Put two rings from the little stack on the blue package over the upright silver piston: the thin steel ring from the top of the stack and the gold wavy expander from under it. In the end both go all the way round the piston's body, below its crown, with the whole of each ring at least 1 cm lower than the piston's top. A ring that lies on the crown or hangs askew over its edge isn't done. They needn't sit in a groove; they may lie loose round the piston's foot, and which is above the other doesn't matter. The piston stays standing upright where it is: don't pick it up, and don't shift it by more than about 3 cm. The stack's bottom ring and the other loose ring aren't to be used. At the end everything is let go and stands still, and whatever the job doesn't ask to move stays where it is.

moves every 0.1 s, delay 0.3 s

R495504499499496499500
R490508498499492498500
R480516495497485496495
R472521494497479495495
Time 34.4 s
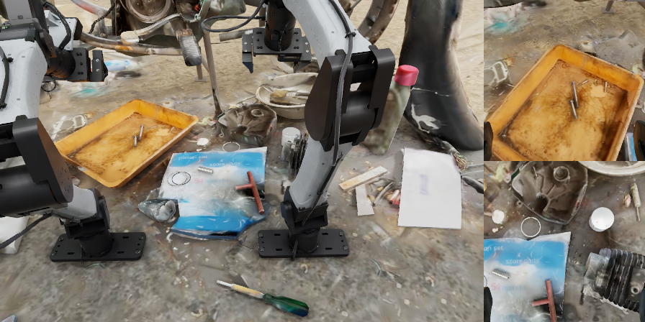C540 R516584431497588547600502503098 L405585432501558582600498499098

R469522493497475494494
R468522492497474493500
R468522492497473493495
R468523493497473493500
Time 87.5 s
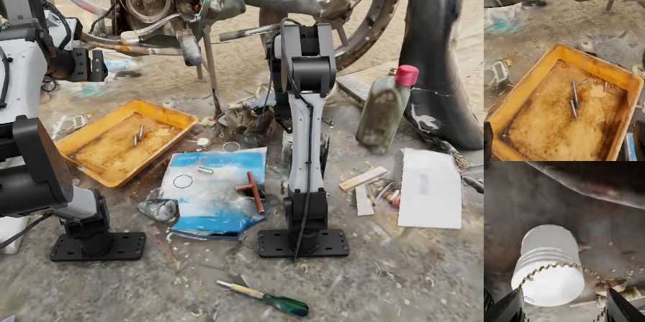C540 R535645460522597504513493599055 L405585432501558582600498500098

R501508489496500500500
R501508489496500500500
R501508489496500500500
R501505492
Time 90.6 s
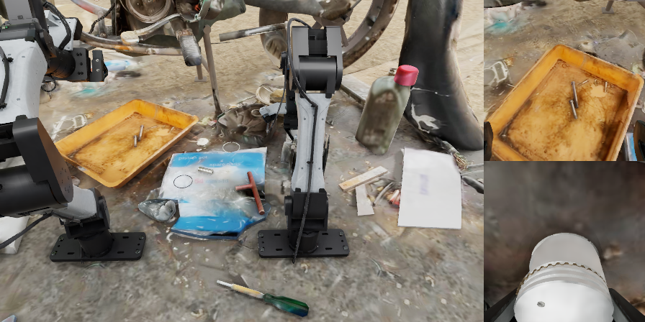C540 R540651456509600497514501599055 L405585432501558582600498500098

R494507505501500504500
R494510504501500504500
R495508503501500504500
R495509501500500504500
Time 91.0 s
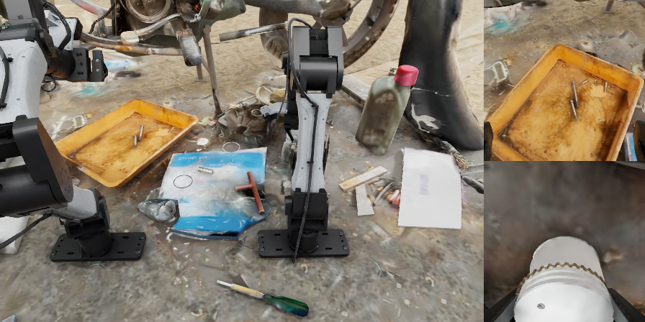C540 R539652456507600498514501599055 L405585432501558582600498500098

R495510501500500503500
R495512501
R495509501
R495506501
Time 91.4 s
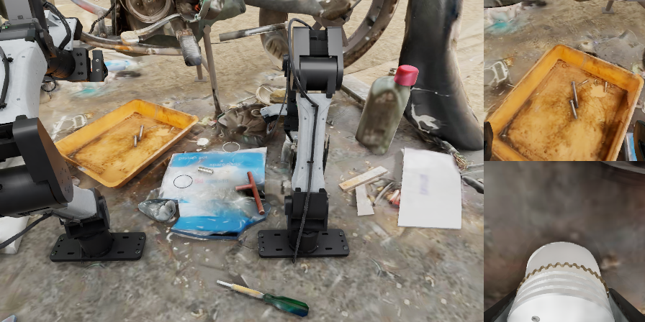C540 R539654457506600499514500599055 L405585432501558582600498500098

R495504501
R495503501
R495503501
R495503501
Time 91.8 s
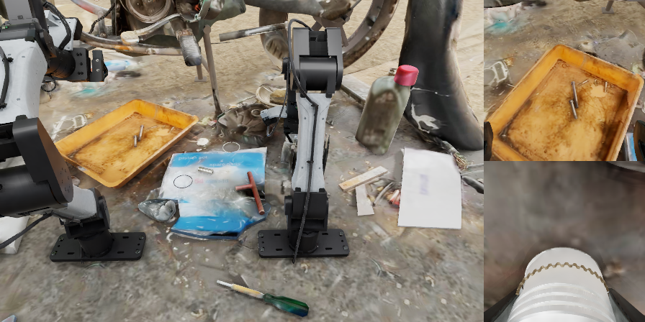C540 R539655456506600499514501599055 L405585432501558582600498500098

R496502501
R497501501
R498500501
hold
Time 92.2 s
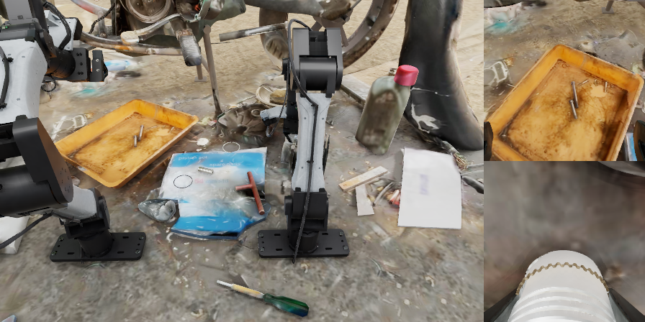C540 R538656457505600498514501599055 L405585432501558582600498500098

hold
hold
R499500501500500500518
R499500501500500500518
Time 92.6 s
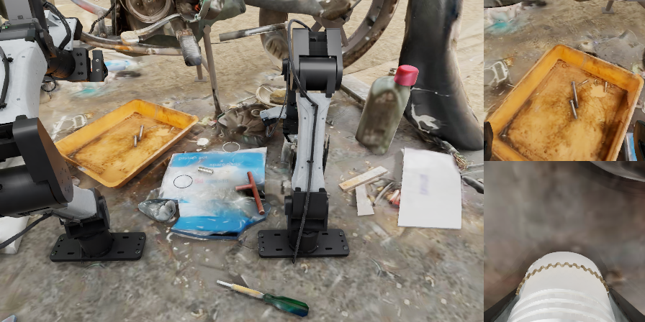C540 R538656457503600498514501599055 L405585432501558582600498500098

R500499501500500500511
hold
hold
hold
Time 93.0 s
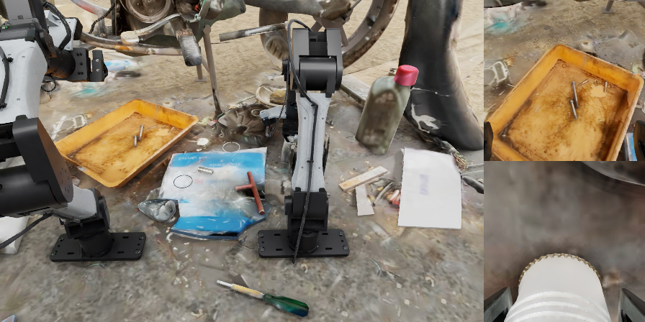C540 R538656457503600499514501599072 L405585432501558582600498500098

R501495501
R501492502
R501485503
R501480504
R501472504
R501465505
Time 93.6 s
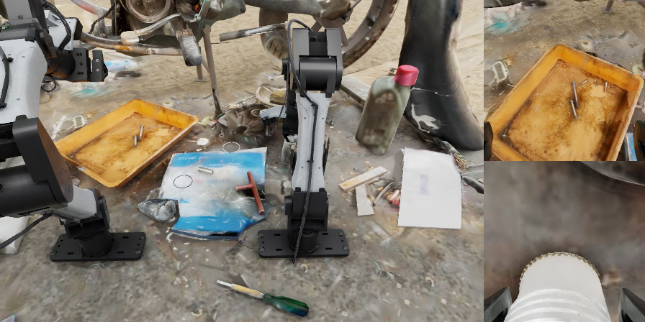C540 R538656457503600498514501599072 L405585432501558582600498500098

R493455504504500499500
R486447503505500499500
R489455505507500499500
R492466509509500499500
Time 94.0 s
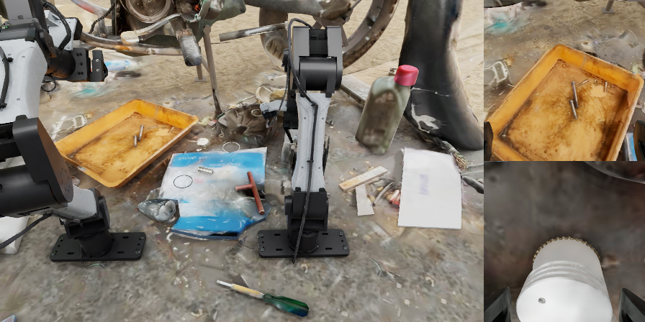C540 R538649456503600493514506599072 L405585432501558582600498500098

R497478507507501499500
R499483504505501499500
R498484505506501499500
R499484506506500499500
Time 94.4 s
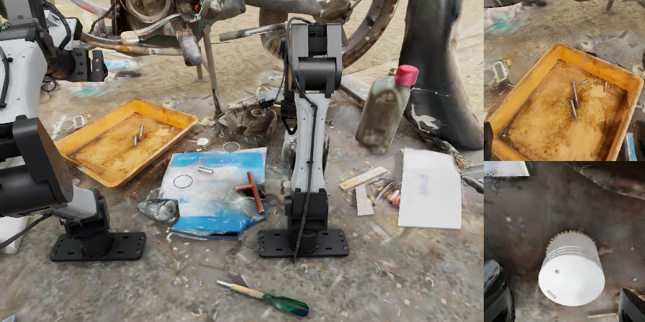C540 R535641456503600494513505599072 L405585432501558582600498500098

R499485505505500499500
R499488504504500499500
R500494502
hold
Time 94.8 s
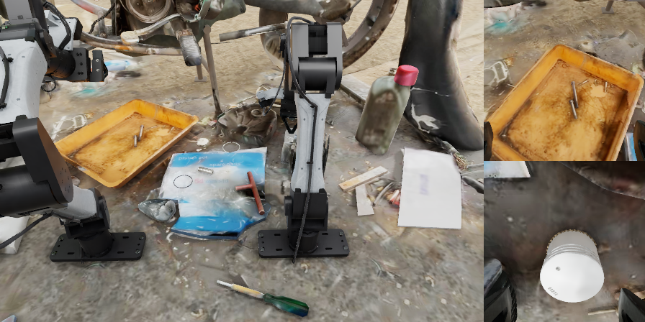C540 R535639456503600497514502599072 L405585432501558582600498500098

hold
hold
hold
hold
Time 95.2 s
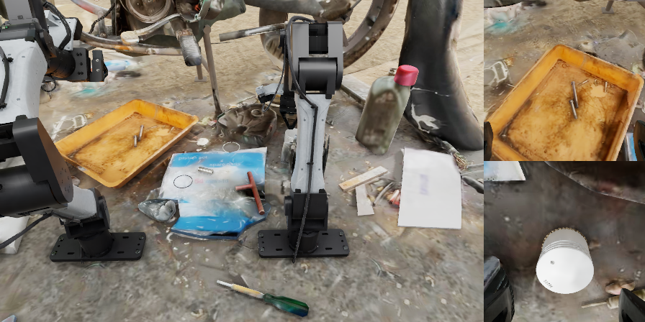C540 R534637457503600499514500599072 L405585432501558582600498500098

hold
hold
hold
hold
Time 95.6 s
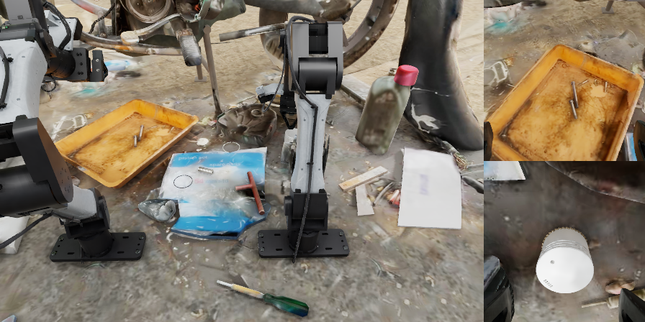C540 R535637457503600499514500599072 L405585432501558582600498500098

hold
hold
hold
hold
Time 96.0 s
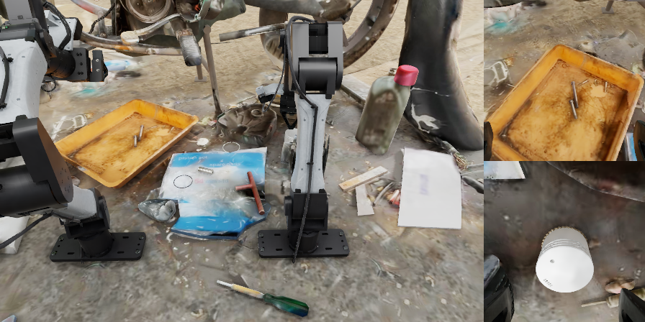C540 R535637457504600499514500599072 L405585432501558582600498500098

hold
hold
hold
hold
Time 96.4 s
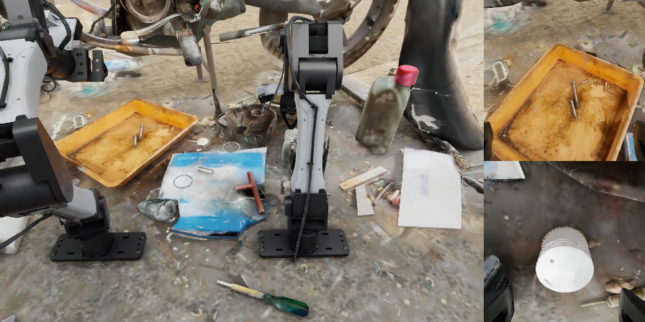C540 R535637457504600499514500599072 L405585432501558582600498500098

done
